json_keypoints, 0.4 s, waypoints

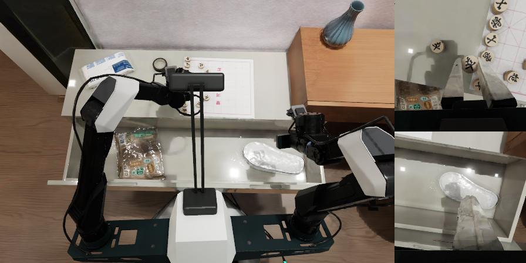R 236 -318 371, 48 4 -88, 9 -100 0, 0. L 425 78 346, 51 9 -85, 15 -99 -1, 23. Camera -27 -2 1230, 32 0 -95, -4 -100 -1
{"right": {"points": [178.8, -323.3, 476.3, 235.0, -308.4, 370.8, 236.7, -328.4, 370.9]}, "left": {"points": [363.0, 67.5, 448.3, 428.0, 56.7, 345.7, 421.3, 99.7, 346.2]}}

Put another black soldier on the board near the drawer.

{"right": {"points": [178.7, -323.3, 476.2, 235.0, -308.4, 370.8, 236.7, -328.4, 370.9]}, "left": {"points": [327.8, -8.3, 441.1, 392.4, -16.7, 338.7, 387.2, 18.8, 338.8]}}
